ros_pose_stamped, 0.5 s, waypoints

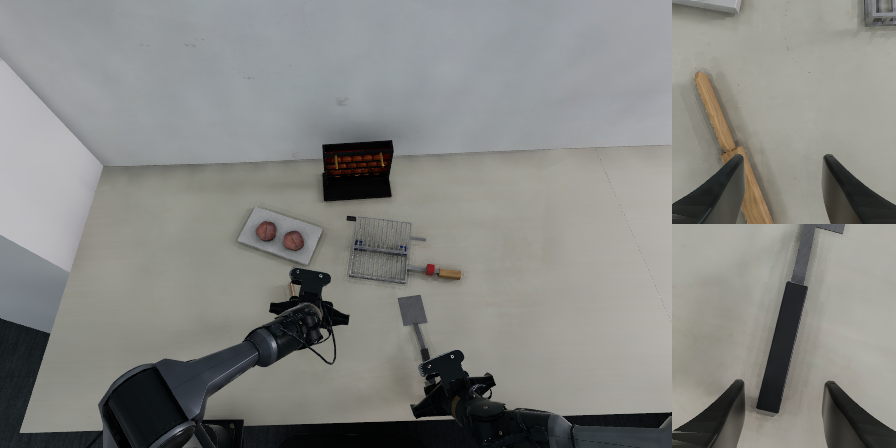R 103 -169 69, 37 9 -92, 32 -95 3, 42. L 262 94 77, 38 -1 -92, -17 -98 -6, 42. Camera 33 26 915, 46 1 -89, -1 -100 -2
right_pose: {position: {x: 0.1031, y: -0.1687, z: 0.0685}, orientation: {x: -0.967, y: -0.163, z: -0.193, w: 0.016}}
right_gripper: {position: 0.0418}
left_pose: {position: {x: 0.2619, y: 0.0943, z: 0.0767}, orientation: {x: -0.976, y: 0.090, z: -0.196, w: 0.012}}
left_gripper: {position: 0.0419}

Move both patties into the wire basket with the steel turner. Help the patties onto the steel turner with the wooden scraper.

right_pose: {position: {x: 0.1056, y: -0.1639, z: 0.0694}, orientation: {x: -0.964, y: -0.164, z: -0.205, w: 0.032}}
right_gripper: {position: 0.0420}
left_pose: {position: {x: 0.1990, y: 0.1228, z: 0.0605}, orientation: {x: -0.984, y: -0.100, z: -0.149, w: 0.017}}
left_gripper: {position: 0.0427}
